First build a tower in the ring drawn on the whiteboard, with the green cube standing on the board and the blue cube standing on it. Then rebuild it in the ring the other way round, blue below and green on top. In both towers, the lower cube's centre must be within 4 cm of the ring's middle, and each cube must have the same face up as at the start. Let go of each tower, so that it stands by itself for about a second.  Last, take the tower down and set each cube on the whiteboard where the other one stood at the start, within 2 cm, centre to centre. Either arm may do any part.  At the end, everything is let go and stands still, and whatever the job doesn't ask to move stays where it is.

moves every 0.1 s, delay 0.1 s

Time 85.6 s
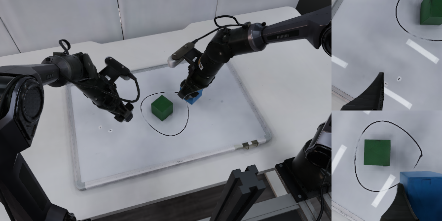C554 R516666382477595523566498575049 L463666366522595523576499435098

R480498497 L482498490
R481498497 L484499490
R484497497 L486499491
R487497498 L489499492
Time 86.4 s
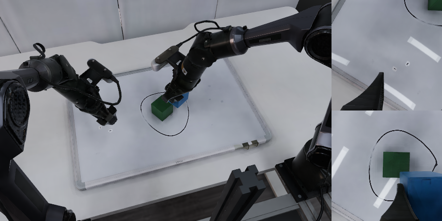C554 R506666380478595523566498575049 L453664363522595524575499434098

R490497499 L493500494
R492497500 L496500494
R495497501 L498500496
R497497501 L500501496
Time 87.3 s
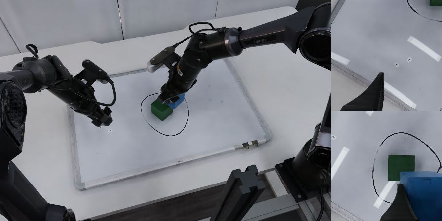C554 R504666379478595523566498575049 L451664362522595524575499434098

R498497501 L501501497
R499498501 L501501497
L501501497
L501501497
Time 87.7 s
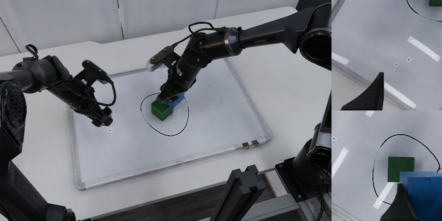C554 R504666380478595524566497575049 L451664362523595523575498434098

L501501498
L501500498
L501500498
hold
L501501498
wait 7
R491501500500501500490
R482502500500503500490
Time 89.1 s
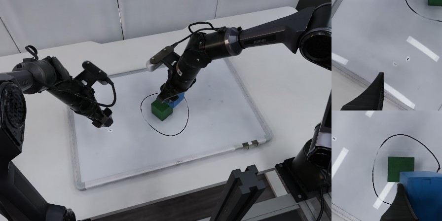C554 R503665380478595524566497575049 L451664361523595523575498434098

R479509500500504500490
R481515499500504499490
R489519499500503499490
R495520499
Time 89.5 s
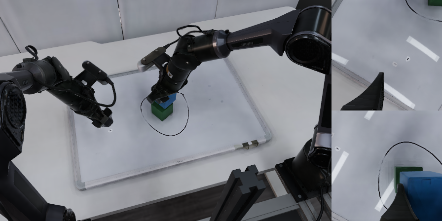C554 R497669380479595525570496572049 L451664361523595523575498434098

R497517500
R497514500
R499511498500500501514
R501508498499500500513
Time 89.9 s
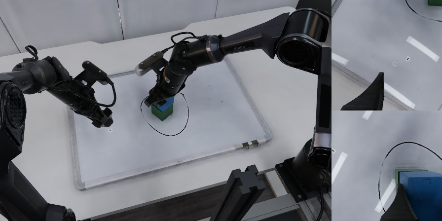C554 R496671381479594526570496571051 L451664361523595523575498434098

R501506498499499500509
R501506497
R501506497
R502506497
R504497495499500500519
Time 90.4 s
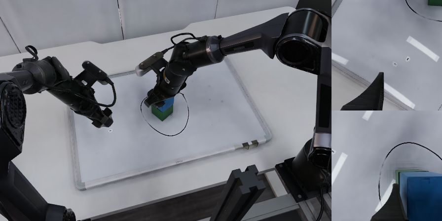C554 R496672381479594526570496571061 L451664361523595523575498434099

R506488493499500500519
R510476490499500499528
R513468486499499499520
R512472487499499498509
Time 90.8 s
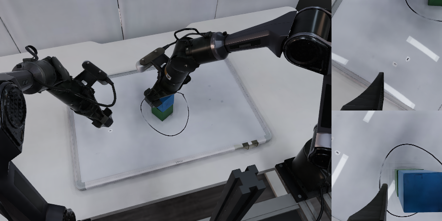C554 R498664379479594527571496570098 L451664361523595523575498434099

R510478489
R507489492
R503495494
R501499496
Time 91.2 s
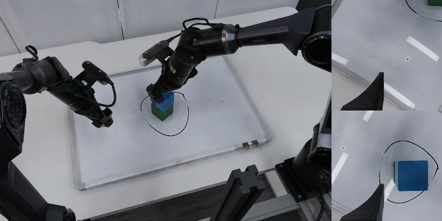C554 R500659378480594527571495570099 L451664361523595523575498434099

R500500496
R500501496
R500501497
R500500497
R500500497
R500501497
R500501497
R500501497
R500501497
R500501497
R500501497
R500501497
R501501498
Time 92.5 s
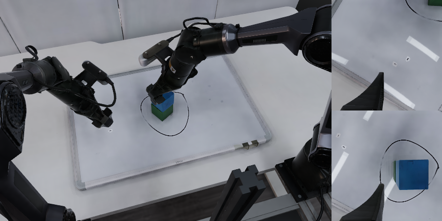C554 R500659377480594526570496571099 L451664361523595523575498434099

hold
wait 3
R498509502499500500494
R496517505499500500494
R493526508500500500490
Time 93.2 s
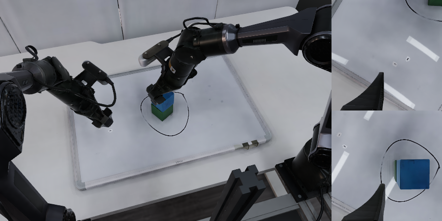C554 R499660377480595525570496571093 L451664361523595523575498434099

R490531510500500500493
R490530511500500501490
R492526511501501501493
R493518510501501501479
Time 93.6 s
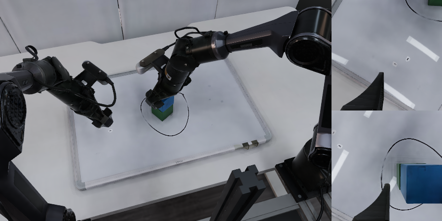C554 R497668378480595524570496572082 L451664361523595523575498434099

R495513509501501501481
R496508507501501501464
R496504507501500501472
R496503506501500502486
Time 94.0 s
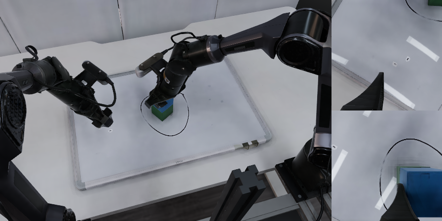C554 R497671379481595524570496572049 L451664361523595523575498434099

R496502505501500501486
R497502505501501501486
R498493505
R499483505
R512479508 L506500502
R526477510 L512501504
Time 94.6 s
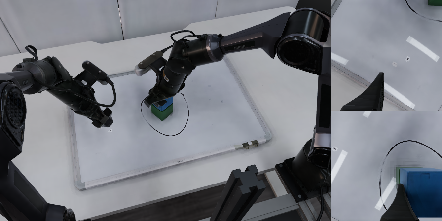C554 R497668380480595525570496572049 L451664361523595523575498434099

R532481511 L514501506
R539491510 L521503510500501501500
R542497509 L526504513
R544500510 L530506516500502501500
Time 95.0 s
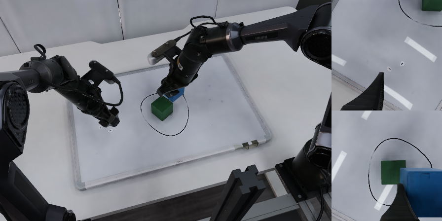C554 R507663383480595525570496571049 L457664362524595522575496434099

R530500509 L522505514
R529499510 L524506515
R532499510501500503490 L529506516
R538499511 L535507519501501502500
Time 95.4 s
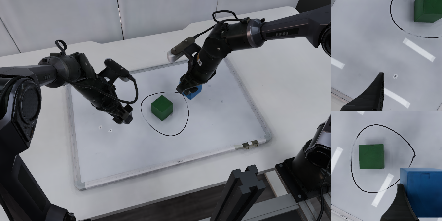C554 R519663385481595524570496571049 L466666365524595521574496433099

R529499509 L527505516
R529499510 L526505516502501501500
R532499510 L528506516
R535500511 L531506517502501501500
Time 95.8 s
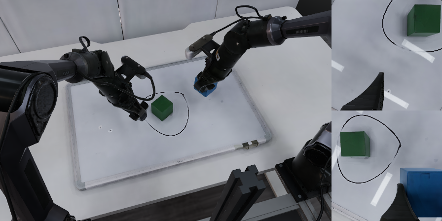C554 R532662388480595524570497571049 L477667369524595520573496432099

R527500509 L525505514
R522500508 L521504513
R519499508 L518504512502501501500
R518500507 L517504511
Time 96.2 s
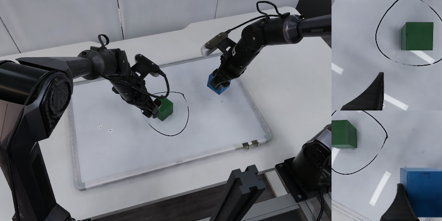C554 R541662389479595523570498572049 L484668372523595520573496432099

R516500507 L514504510
R513500506 L512504509
R509500505 L509503508
R508500504 L508503507
